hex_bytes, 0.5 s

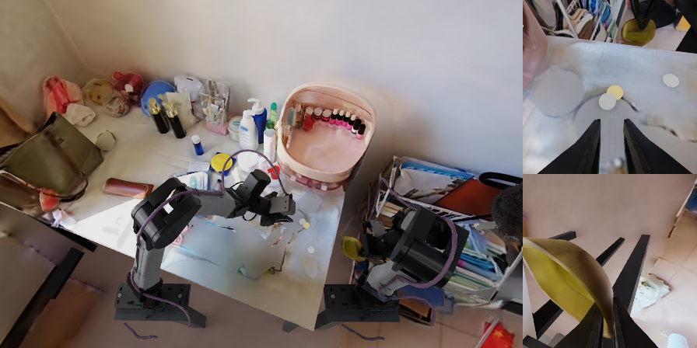R 326 987 275, -36 93 0, 93 36 -4, 7. L 85 923 378, 82 56 -9, -12 1 -99, 20. Camera 972, -1 86 50, 100 1 0

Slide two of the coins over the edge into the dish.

8317E780E8817708AFFFF80F80A808802801803CB2
